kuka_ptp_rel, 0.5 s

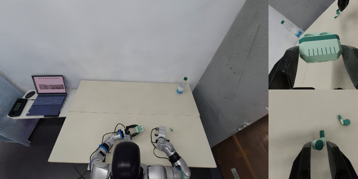R joints -10 -58 12 -31 90 40 -65, 288 -250 49, 69 -28 -67, -22 -96 17, 18. L joints -33 24 -34 23 13 -40 -21, 305 -51 83, 35 -94 -1, -62 -22 -76, 54. Camera -78 -17 1008, 65 -1 -76, 1 -100 2

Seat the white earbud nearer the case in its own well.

R: PTP_REL {A1 -11.89, A2 -10.54, A3 2.03, A4 -0.76, A5 3.94, A6 14.77, A7 12.40}
R: GRIP(11.1)
L: GRIP(13.2)
